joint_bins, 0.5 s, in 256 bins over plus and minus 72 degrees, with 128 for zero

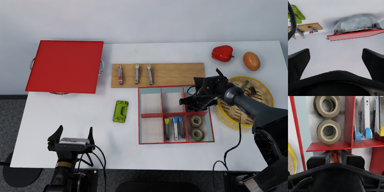R joints 23 105 -60 13 47 12, 291 -135 41, -1 17 -99, -3 99 17, 25. L joints -1 -1 1 3 25 2, 173 300 145, 93 3 -37, 2 99 12, 100. Camera 10 15 854, 38 6 -92, 2 -100 -5

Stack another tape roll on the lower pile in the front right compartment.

106 104 145 106 130 103 116 128 128 128 128 128 128 255
